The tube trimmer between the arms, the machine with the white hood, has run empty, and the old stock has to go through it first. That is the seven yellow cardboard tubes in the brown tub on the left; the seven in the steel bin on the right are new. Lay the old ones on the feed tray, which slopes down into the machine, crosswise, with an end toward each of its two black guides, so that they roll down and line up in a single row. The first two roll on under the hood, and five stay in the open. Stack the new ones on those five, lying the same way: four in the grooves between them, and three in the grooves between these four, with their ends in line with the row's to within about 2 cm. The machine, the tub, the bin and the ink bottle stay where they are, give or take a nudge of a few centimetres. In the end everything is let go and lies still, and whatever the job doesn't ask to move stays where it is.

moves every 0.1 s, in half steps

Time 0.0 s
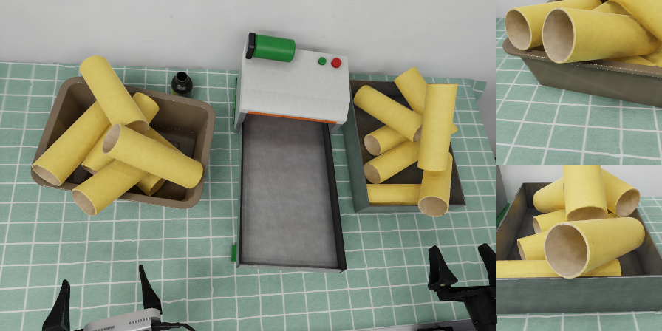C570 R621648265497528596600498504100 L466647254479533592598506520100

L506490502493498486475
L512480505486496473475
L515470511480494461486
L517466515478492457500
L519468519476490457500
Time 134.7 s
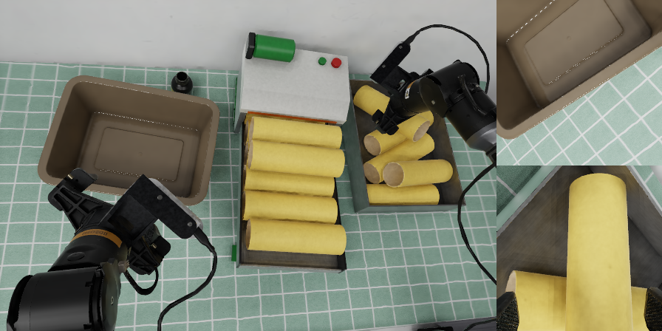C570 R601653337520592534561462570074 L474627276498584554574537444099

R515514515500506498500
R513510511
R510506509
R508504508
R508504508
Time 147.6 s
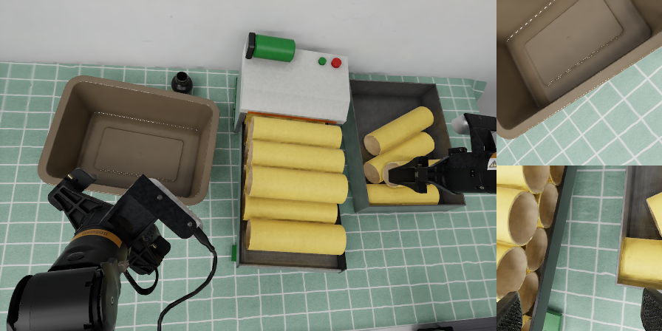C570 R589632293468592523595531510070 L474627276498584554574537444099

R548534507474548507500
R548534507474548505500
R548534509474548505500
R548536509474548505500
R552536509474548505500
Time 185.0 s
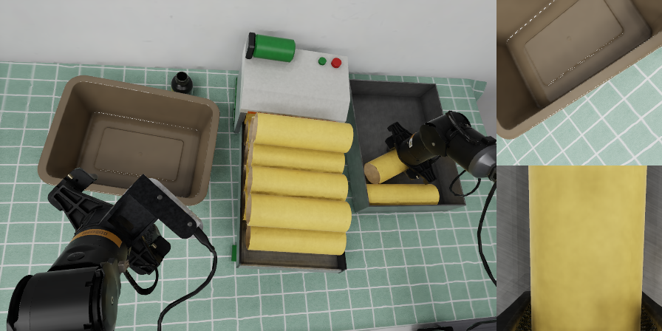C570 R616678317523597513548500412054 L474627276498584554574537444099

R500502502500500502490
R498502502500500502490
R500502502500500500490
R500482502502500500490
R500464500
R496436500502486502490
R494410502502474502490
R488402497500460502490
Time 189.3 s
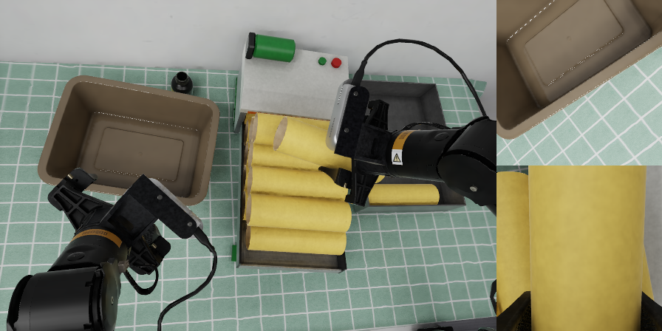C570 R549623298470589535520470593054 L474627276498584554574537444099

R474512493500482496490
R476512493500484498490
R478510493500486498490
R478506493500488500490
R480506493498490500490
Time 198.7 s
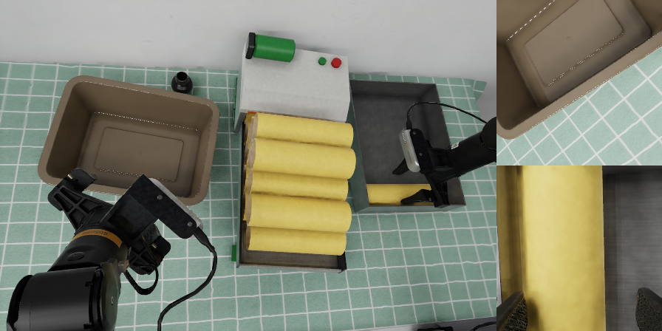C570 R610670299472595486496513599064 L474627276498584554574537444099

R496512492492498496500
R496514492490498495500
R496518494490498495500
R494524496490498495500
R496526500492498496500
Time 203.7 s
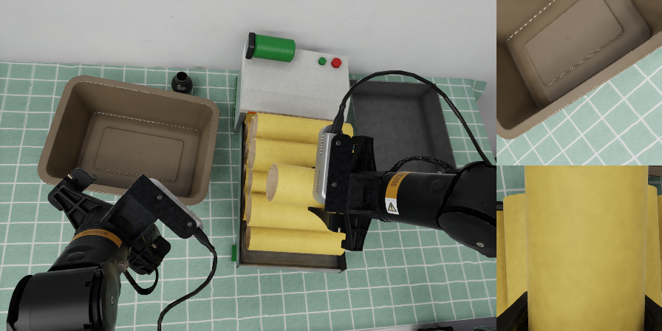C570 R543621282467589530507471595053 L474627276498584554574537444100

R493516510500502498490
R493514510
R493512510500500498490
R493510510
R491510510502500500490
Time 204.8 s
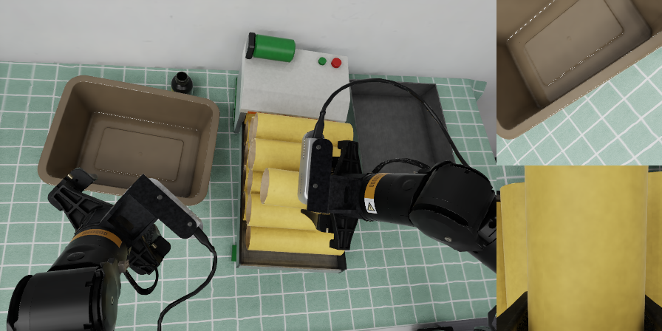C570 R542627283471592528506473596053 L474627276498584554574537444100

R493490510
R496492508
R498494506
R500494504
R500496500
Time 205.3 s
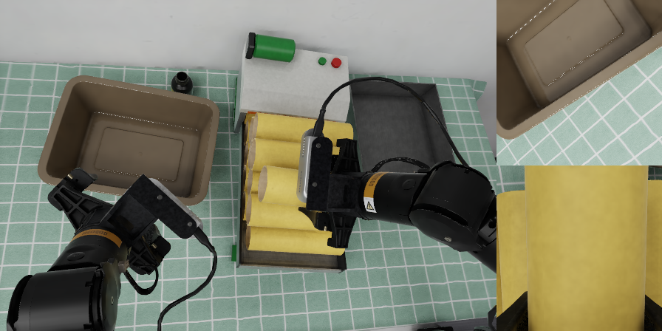C570 R541627284470591529506472596053 L474627276498584554574537444100

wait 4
R502512504498498496490
R504528508496496492490
R504534508497496490490
R502538508497496490490
R502536504496498494490
R502532504
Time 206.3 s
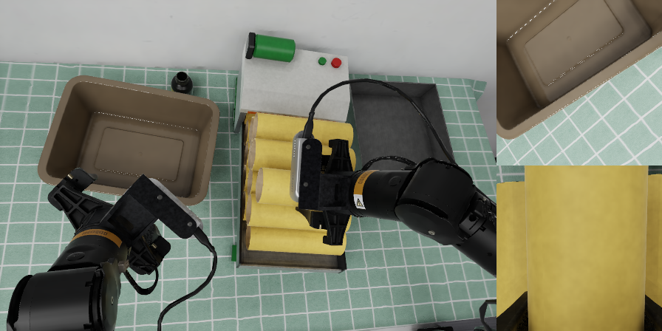C570 R541631285472592527503473596053 L474627276498584554574537444100

R504528502
R502524502
R502518502498500498514
R502514502498500498511
R504512500498500498507
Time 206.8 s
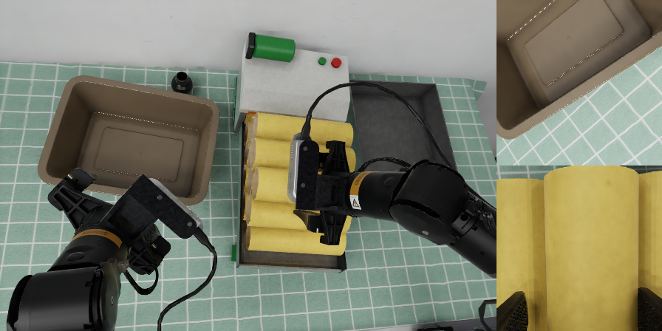C570 R541633285472592527503472596063 L474627276498584554574537444100

R504512500
R504512500
R504510500
R504490494500500500500
R507472488502500502500
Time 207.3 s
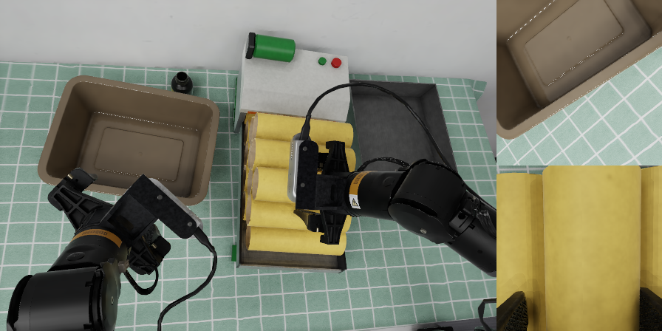C570 R541634285473592527503473596063 L474627276498584554574537444100

R511440481506502506500
R518410471509504511500
R536384468515512517537
R550374467521518523537
R567394476519522521523
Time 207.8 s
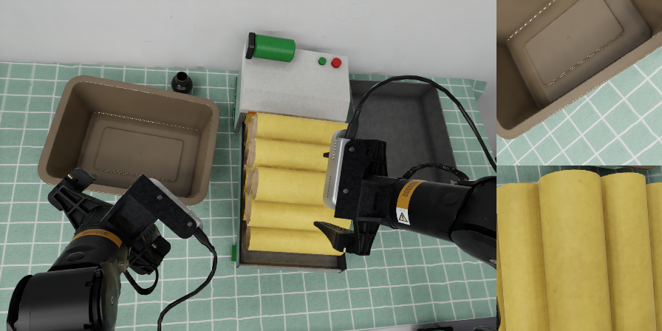C570 R547617281466586537511464593097 L474627276498584554574537444100

R579422484513522515500
R573450490510518509500
R580470497506518504500
R588482503504520502500
R594488505502520500500
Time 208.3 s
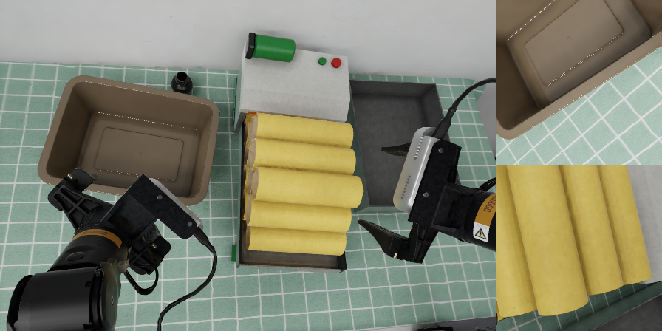C570 R562608281466582547525459588099 L474627276498584554574537444100

R596498509502520498500
R596504509500518498500
R592510509498516498500
R586514511498516500500
R576516508500514502500
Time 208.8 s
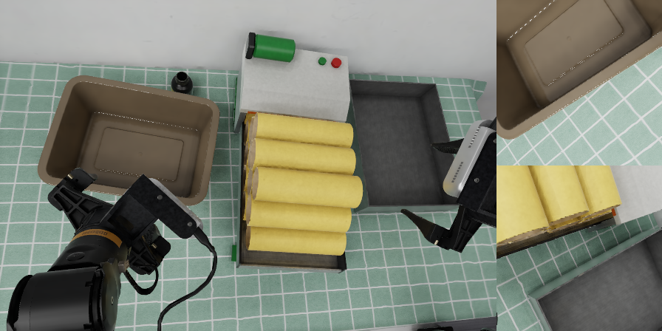C570 R581611285476583551535459584099 L474627276498584554574537444100

R564514508500512504500
R550508507502508504500
R538502506502506504500
R530500504502504504500
R524498503
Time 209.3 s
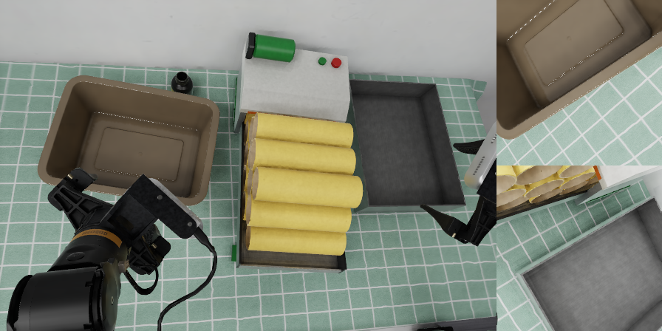C570 R592614287479583552541459582099 L474627276498584554574537444100

R518498501
R514496499
R512496499502502506500
R512496499
R512496501
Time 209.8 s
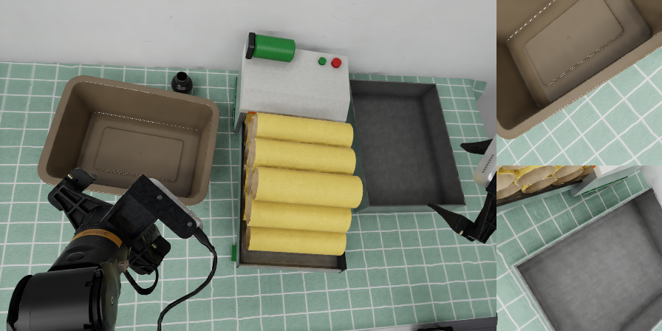C570 R596616288479583551542460582099 L474627276498584554574537444100

R508494498
R502492498
R498490496
R496490496
R496490496
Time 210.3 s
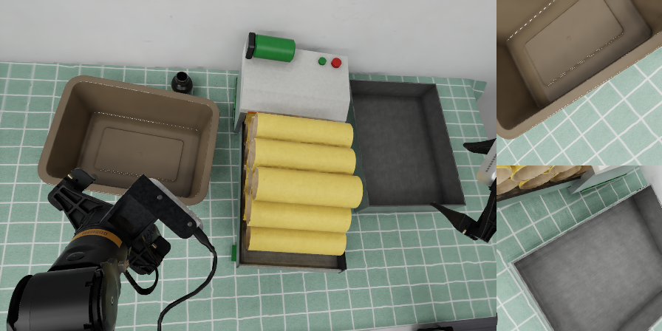C570 R597616288479583551542460582099 L474627276498584554574537444100

R494490496
R496492496
R496494498
hold
hold
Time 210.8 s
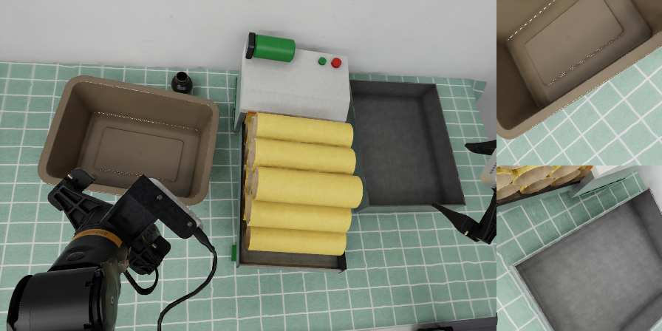C570 R597615288478582552542460581099 L474627276498584554574537444100

hold
hold
hold
hold
hold
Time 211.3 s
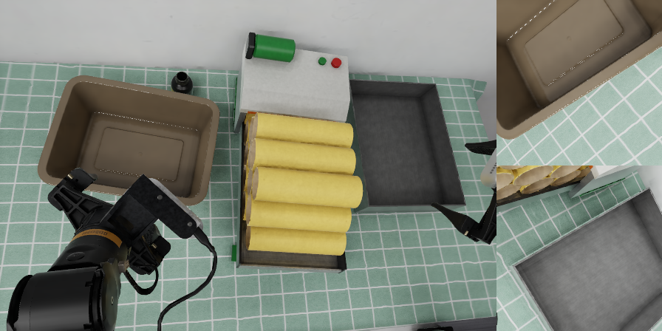C570 R597615288478582552542460581099 L474627276498584554574537444100

hold
hold
hold
hold
hold
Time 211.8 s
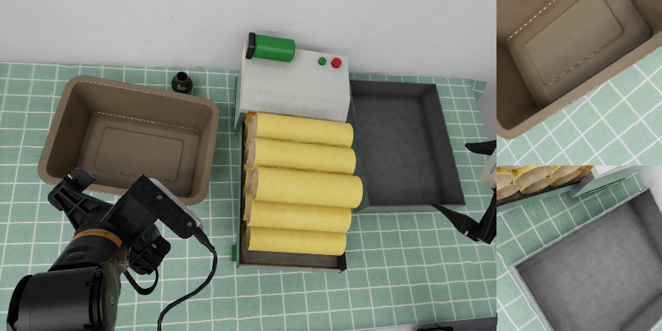C570 R597615288478582552542460581099 L474627276498584554574537444100

done
